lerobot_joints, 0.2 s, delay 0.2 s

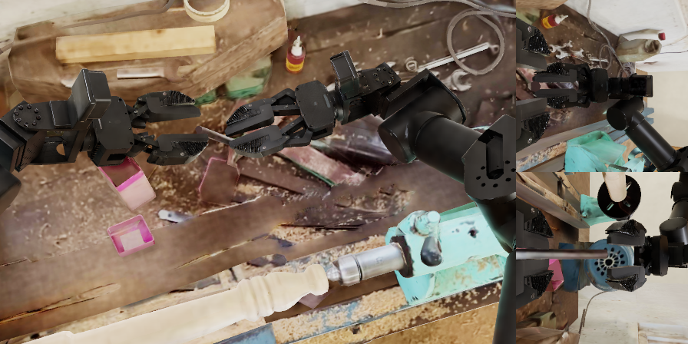R joints 105 -142 -60 -54 -97 -42 71, 508 -95 253, -2 100 -9, 100 2 0, 12. L joints 79 140 67 -89 77 3 -39, 509 -38 331, 3 -89 -46, -100 -2 -1, 33. Camera 144 -26 1121, 32 -9 -94, -28 -96 0
{"right_j1.pos": 104.8, "right_j2.pos": -142.3, "right_j3.pos": -60.3, "right_j4.pos": -54.1, "right_j5.pos": -96.7, "right_j6.pos": -42.2, "right_j7.pos": 71.3, "right_grip.pos": 14, "left_j1.pos": 79.3, "left_j2.pos": 140.4, "left_j3.pos": 67.2, "left_j4.pos": -88.8, "left_j5.pos": 76.8, "left_j6.pos": 2.6, "left_j7.pos": -39.0, "left_grip.pos": 41}

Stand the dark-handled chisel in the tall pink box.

{"right_j1.pos": 104.7, "right_j2.pos": -142.2, "right_j3.pos": -60.3, "right_j4.pos": -54.2, "right_j5.pos": -96.7, "right_j6.pos": -42.2, "right_j7.pos": 71.2, "right_grip.pos": 0, "left_j1.pos": 81.2, "left_j2.pos": 141.9, "left_j3.pos": 66.9, "left_j4.pos": -87.3, "left_j5.pos": 76.6, "left_j6.pos": 1.7, "left_j7.pos": -38.5, "left_grip.pos": 0}
